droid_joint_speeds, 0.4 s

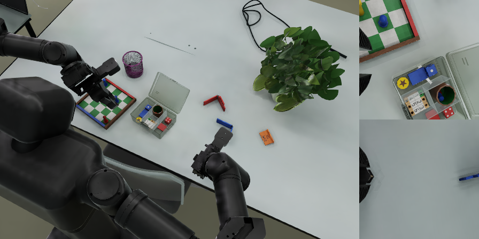R joints 80 -80 -64 -127 -129 42 -46, 311 -373 76, 28 5 -96, -14 -99 -9, 21. L joints -89 49 -95 -121 135 44 57, 383 69 126, 28 -24 -93, -58 -81 3, 30. Camera -166 -492 1236, 46 23 -86, 44 -90 0

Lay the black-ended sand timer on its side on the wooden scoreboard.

[-0.03, -0.27, -0.02, 0.16, -0.36, 0.09, 0.10, 0.89, 0.08, -0.05, 0.02, -0.15, -0.14, -0.15, 0.02, 0.69]
